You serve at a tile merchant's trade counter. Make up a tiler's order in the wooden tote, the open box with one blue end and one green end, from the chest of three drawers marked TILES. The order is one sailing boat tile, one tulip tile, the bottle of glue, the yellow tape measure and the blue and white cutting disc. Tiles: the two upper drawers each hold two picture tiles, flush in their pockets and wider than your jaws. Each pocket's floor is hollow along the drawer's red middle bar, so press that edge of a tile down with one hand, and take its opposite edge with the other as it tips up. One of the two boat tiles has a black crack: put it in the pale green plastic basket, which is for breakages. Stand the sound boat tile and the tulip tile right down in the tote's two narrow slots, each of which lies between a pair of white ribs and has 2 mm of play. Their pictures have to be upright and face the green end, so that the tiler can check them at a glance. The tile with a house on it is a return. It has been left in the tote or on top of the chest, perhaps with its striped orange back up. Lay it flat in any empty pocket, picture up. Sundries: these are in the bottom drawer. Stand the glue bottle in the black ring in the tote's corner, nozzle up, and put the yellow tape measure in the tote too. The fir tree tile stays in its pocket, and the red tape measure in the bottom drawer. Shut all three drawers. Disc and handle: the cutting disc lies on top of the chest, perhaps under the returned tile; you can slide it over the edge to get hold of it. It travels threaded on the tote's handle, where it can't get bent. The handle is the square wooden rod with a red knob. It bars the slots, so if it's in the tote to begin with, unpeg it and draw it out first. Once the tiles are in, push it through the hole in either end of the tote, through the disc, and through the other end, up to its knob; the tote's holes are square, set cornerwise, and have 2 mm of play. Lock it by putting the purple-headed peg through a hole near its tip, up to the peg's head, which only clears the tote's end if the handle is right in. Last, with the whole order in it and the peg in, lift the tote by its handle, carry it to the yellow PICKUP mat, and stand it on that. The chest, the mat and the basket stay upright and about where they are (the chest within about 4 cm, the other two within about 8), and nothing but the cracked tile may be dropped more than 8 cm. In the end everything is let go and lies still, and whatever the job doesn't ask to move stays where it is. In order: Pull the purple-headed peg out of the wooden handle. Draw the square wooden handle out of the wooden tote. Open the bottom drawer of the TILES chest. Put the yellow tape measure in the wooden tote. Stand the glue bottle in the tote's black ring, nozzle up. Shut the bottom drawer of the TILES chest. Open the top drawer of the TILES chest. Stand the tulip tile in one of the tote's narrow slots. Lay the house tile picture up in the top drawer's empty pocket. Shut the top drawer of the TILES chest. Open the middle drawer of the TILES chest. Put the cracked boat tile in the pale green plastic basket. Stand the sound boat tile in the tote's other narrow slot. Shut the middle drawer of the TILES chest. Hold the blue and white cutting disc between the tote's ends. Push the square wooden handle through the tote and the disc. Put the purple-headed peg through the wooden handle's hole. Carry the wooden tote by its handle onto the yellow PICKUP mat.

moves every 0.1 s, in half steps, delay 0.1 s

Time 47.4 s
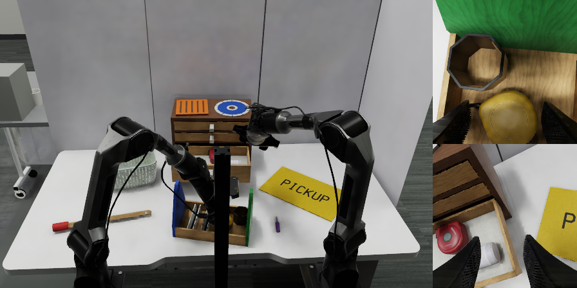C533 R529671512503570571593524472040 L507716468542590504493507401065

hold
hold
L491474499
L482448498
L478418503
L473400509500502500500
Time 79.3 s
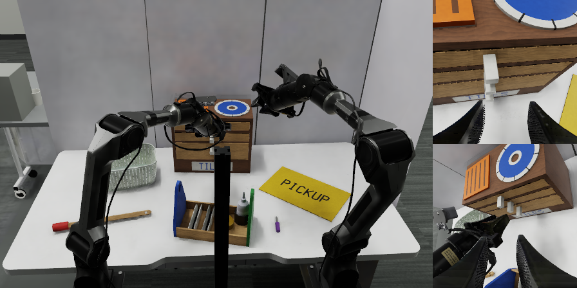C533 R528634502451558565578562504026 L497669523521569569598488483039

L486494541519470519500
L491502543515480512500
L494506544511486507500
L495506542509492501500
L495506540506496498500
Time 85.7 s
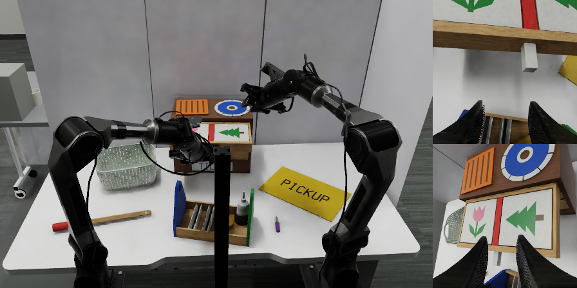C533 R521637507451563561584553512026 L487670486519577561598480495040

R449538530502480470500 L487474517487504473482
R443542532504478467500 L484464527486504471482
R450536527503480472500 L487460530490502472490
R448542526504480469475 L482452534492502469500
R442546528506478466475 L468448536492502469500
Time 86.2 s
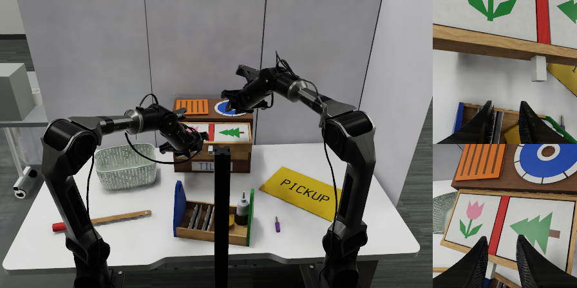C533 R509643514456570556590537525019 L483666489533580550593463498022

R447542524506480468489 L467452534495502472500
R446546522506480468500 L465454527496502470500
R443550524508480468500 L459458522495502468500
R448544522507482470500 L463462521497504472500
R449556519507482470500 L463466521499504466500
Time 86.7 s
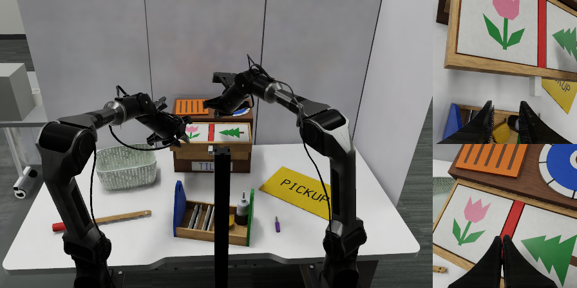C533 R497651519462575554590518539000 L474659495549575545583445501022

R451562517507482470500 L460470520500504462500
R462550513507486477500 L470478517500502470500
R475554508504490482500 L475492519502502468500
R484556508504494486500 L477506527500502462500
R490554508503496490500 L480518541500502456500
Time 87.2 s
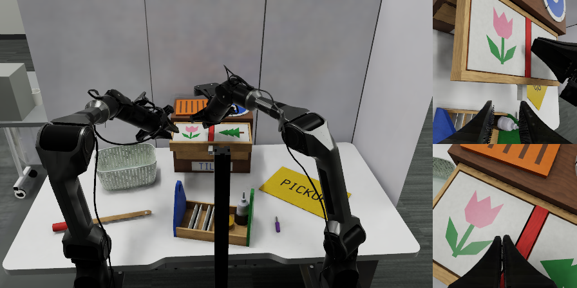C533 R489661521468578553588503548000 L467653498565562544569427500022

R493552504502498493500 L484524552500502456500
R497548503 L488526557502500457500
R497542503 L490528558504500461500
R496530501 L493520541504498473500
R497526499 L495510523502498487500
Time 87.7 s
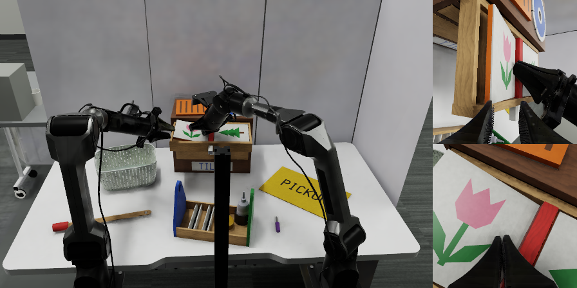C533 R488668522469578554587500549000 L464658508580540544545411499022

R499522498 L497502510
R499520498 L508508510
R499518498 L520514516
R499516498 L526516521
R499516498 L525514523
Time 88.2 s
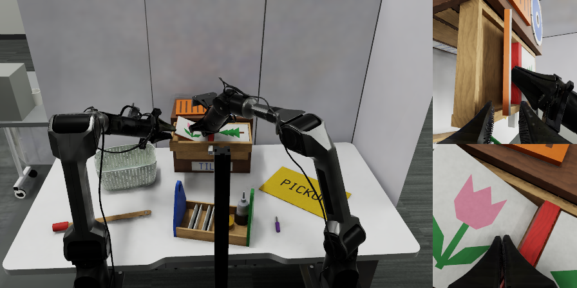C533 R488669522469578555587500549000 L466659510582537544542409499022

R499516498 L518512523
R499514498 L509508520
R499514498 L506508519
R499512498 L509506520
R499512498 L511508521
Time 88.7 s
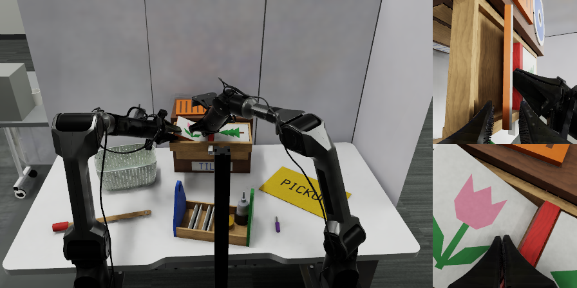C533 R488669522469578555587500549000 L469661511582537544542409499022

R499512498 L513508521
R499510498 L510508518
R499510498 L505506515
R499510498 L500504513
R499510498 L498504513
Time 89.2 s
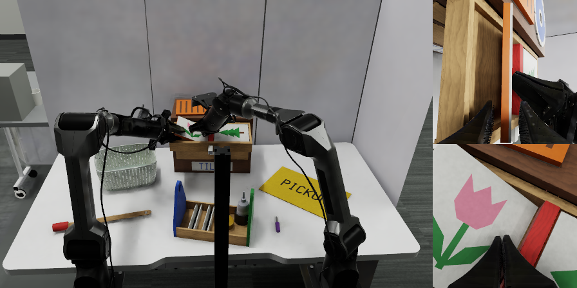C533 R488669522469578555587500549000 L472662513582537544542409499022

R499510498 L498504511
R499510498 L499502509
R499510498 L499502504
R499510498
R499510498
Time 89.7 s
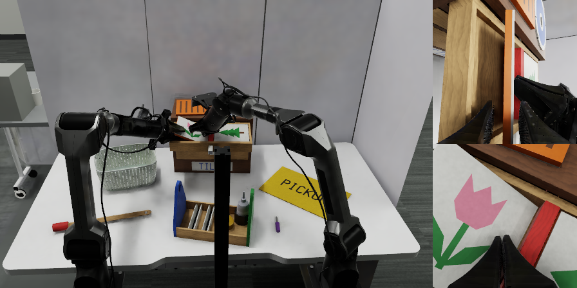C533 R488669522469578555587500549000 L471662514581537545542409499022

R499510498
R499510498 L500498500
R499510498 L503496501
R499510498 L502496499
R499510498
R500510500 L499498498500500500478
R499510498 L499498498499500498478
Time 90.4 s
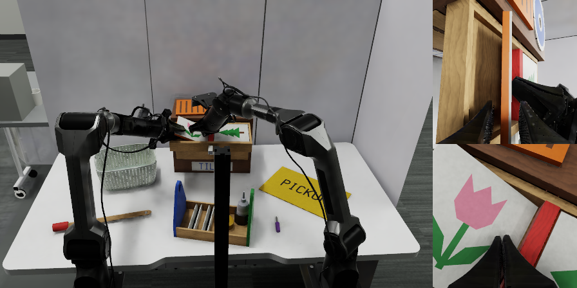C533 R488669522469578555587500549000 L472662514581537545542409498015

R499510498 L499498498500500500492
R499510498 L499498498500502500493
R499510498 L499498498500502500493
R499510498 L499498498500500500493
R499510498
R499510498
R503488495
R504464492
R505444490 L495488497
R508426487 L489478498
R508406487 L487470498
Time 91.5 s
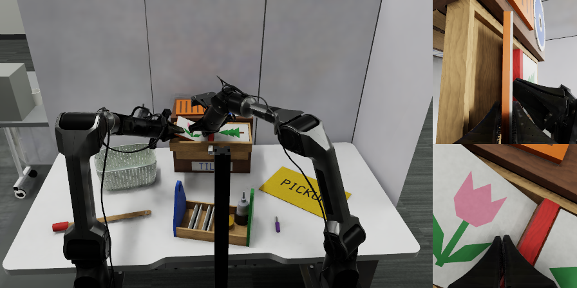C533 R489668521472580553587498549000 L471662514581537545542409499008

R507394489504498507500 L484464497
R506412492504498507500 L484458497
R504434494504498507500 L486456496
R507446483495506516500 L490464497
R507450472486514528500 L497476497
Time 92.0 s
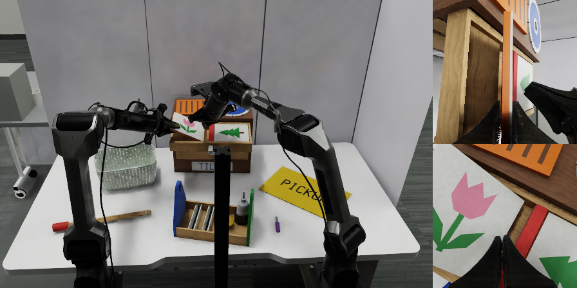C533 R489660520472581551587498549000 L468657514581538545542409500008

R509446463481520536540 L499484498
R509444459477524539540 L502486499
R512442462477526539536 L502474487513510502493
R512442462477526537516 L504464473525520504493
R512444460475526538505 L506458462535528509493
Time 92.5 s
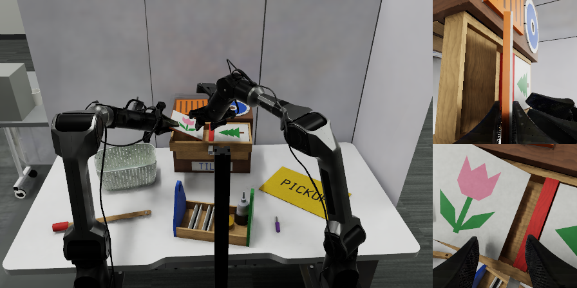C533 R489658513464583542591521535045 L467655514581538545543410498008

R512442460475526538500 L513456451540534512493
R512442460475526538500 L514462455541532514493
R510440461474526536500 L513466458539530516493
R510440461476524536500 L513470464540528518493
R510438461476524536500 L514472466541528520493
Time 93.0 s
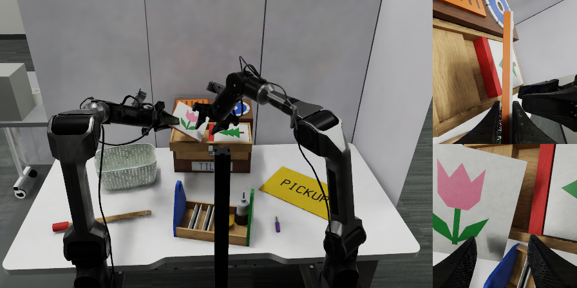C533 R490655505455583533589545511047 L469648505587535536547418467008

R510438461474524536500 L515476470541526522493
R508436461474524536500 L516478471541524522493
R508436461474524536500 L516480473542522524493
R510436461474524536500 L517482475542520524493
R509434463474524534500 L511486475543516526493
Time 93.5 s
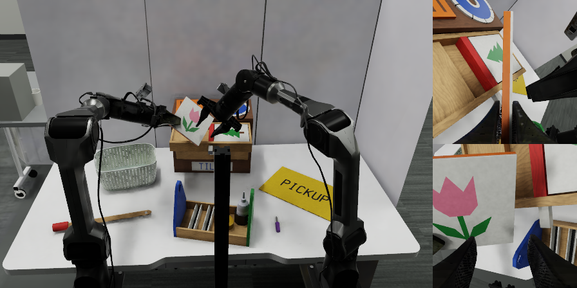C533 R490651497445580524579560484047 L471645499587540531550438440008

R509432463474524534500 L506488479543514526493
R507430464474524534500 L499494479543510526493
R508432461472524535500 L497500478543510526493
R509432463472524535500 L494506475543508526493
R511432463472524535500 L492508475543508526493
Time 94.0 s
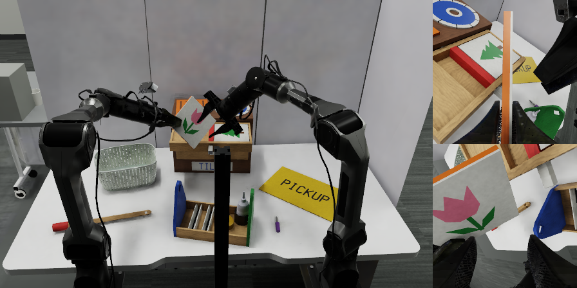C533 R491646490435574517562565457047 L472643494583545533550467420008

R509430465474522534500 L491512473543508528493
R509428465474522534500 L491514473541506528493
R510426467474522534500 L494516475541506528493
R510426467472524535500 L494518477539506529493
R509436478484516527500 L497518480540504531493
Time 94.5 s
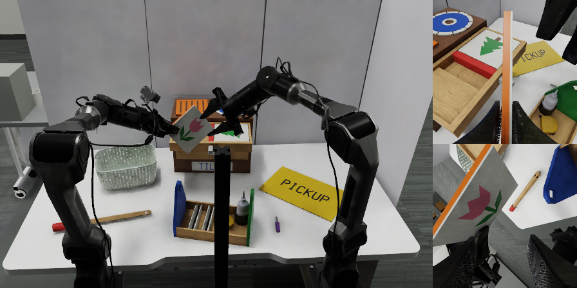C533 R491640483425565511543561433047 L471646487576550541547500412008

R506448487494510519500 L501516483540504531493
R506456494504504511500 L505510490540502531493
R507458496505502509500 L509504495540502531493
R507458496507502508500 L516492499543502528493
R507458496507502508500 L522484501544500525493
